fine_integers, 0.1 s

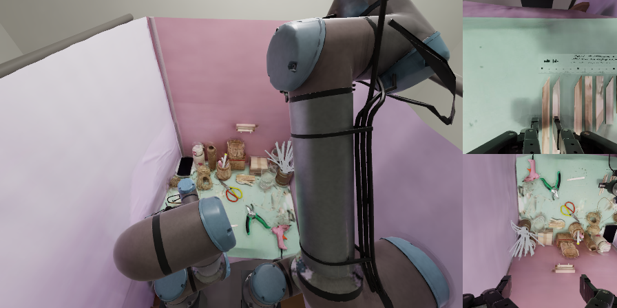R 370 -237 720, 46 -2 -89, 3 100 -1, 88. L 326 162 16, 0 0 -100, 8 100 0, 22. Camera -127 -34 987, 70 0 -71, 2 -100 1
37029,-23688,71988,338,26617,-262,8752,32576,16213,1576,1269,31372,-45,2171

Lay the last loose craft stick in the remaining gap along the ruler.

37026,-23691,71991,340,26616,-261,8760,32573,16203,1767,1267,31374,-49,2242
